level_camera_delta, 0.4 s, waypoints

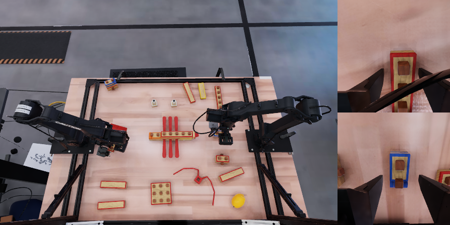R 270 963 339, 1 100 0, 5 0 100, 49. L -290 1008 280, 0 100 0, -96 0 28, 49. Camera 1024, 0 91 42, 100 0 0

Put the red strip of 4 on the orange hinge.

R500500500500500500501 L499501500500500501459
